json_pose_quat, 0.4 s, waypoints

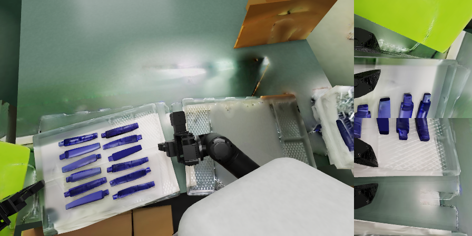R 366 81 22, 35 28 -89, 8 -96 -27, 31. L 301 615 22, 53 -13 -84, 18 -95 26, 30. Camera 162 71 859, 35 -7 -93, -19 -98 0
{"right": {"position": [0.366, 0.081, 0.022], "rotation": [0.140, -0.973, -0.017, -0.183], "gripper": 0.031}, "left": {"position": [0.301, 0.615, 0.022], "rotation": [0.103, 0.951, 0.122, 0.265], "gripper": 0.030}}

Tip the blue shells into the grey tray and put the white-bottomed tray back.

{"right": {"position": [0.371, 0.082, 0.010], "rotation": [0.136, -0.973, -0.029, -0.184], "gripper": 0.030}, "left": {"position": [0.308, 0.613, 0.011], "rotation": [0.102, 0.951, 0.123, 0.265]}}
